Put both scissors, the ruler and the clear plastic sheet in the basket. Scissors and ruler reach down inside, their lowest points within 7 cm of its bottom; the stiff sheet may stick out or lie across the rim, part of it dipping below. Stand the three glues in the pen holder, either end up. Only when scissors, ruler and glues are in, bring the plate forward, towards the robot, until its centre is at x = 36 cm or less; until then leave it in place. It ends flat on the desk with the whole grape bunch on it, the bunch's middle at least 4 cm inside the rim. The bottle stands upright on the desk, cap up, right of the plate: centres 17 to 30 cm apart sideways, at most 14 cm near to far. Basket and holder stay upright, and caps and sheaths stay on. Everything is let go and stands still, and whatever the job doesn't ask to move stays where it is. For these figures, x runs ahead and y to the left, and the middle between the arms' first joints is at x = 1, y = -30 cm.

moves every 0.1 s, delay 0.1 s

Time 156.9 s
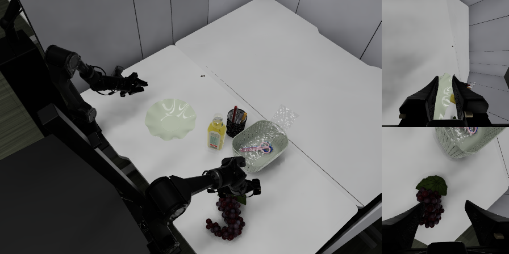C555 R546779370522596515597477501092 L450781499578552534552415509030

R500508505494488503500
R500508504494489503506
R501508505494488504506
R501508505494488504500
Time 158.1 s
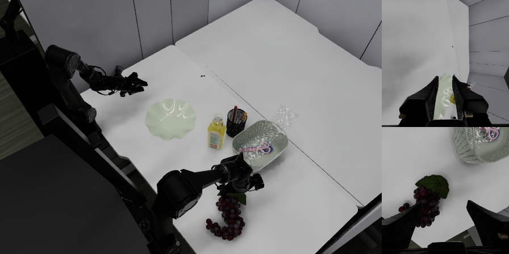C555 R547783372515598510595483524099 L450781500578552534552415509030

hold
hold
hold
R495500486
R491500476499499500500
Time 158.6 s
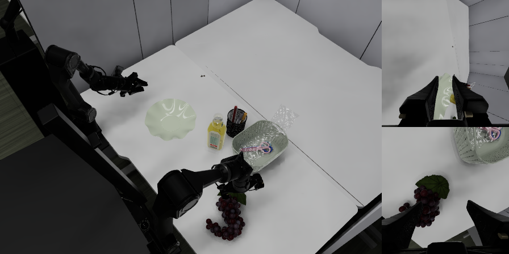C555 R547783372515598510595483525099 L450781500578552534552415509030

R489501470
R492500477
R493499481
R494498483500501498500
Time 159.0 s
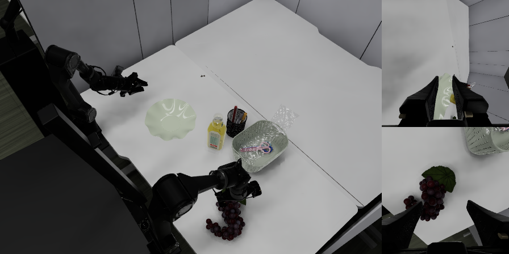C555 R544783365513599508595485526099 L450781499578552534552415509030

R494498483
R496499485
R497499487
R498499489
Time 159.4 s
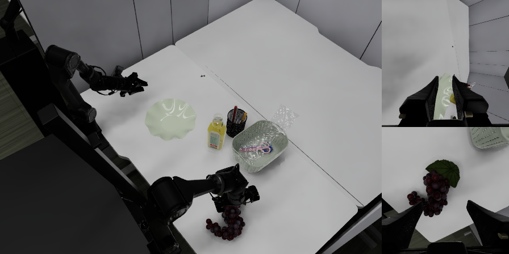C555 R542783360513599507595485526099 L450781499578552534552415509030

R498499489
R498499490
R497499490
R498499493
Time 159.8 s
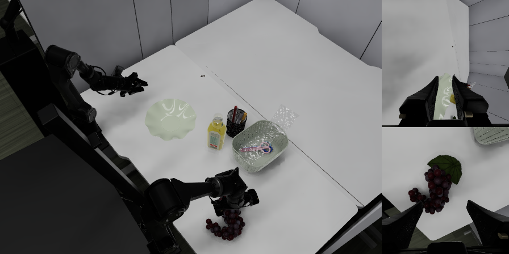C555 R541783357514599507595485526099 L450781499578552534552415509030

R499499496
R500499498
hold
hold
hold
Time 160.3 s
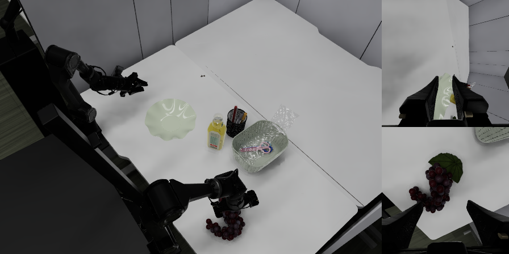C555 R541783356514599507595485527099 L450781499578552534552415509030

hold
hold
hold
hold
